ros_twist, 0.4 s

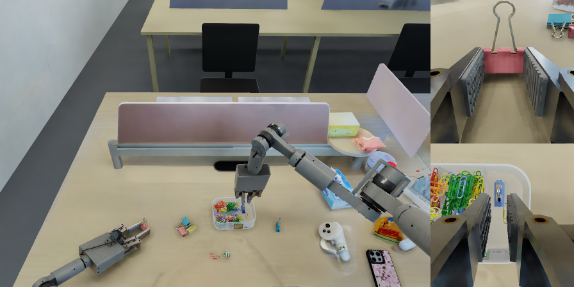R 593 -115 87, 25 2 -97, 6 -100 0, 13. L 519 238 19, 71 -65 -28, -67 -74 0, 31. Camera -91 15 918, 76 -2 -65, -2 -100 1

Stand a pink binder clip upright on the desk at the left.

right_twist: {linear: {x: 0.000, y: 0.000, z: 0.000}, angular: {x: 0.00, y: 0.00, z: 0.00}}
right_gripper: {position: 0.014}
left_twist: {linear: {x: -0.002, y: 0.003, z: -0.003}, angular: {x: -0.01, y: 0.00, z: 0.00}}
left_gripper: {position: 0.046}
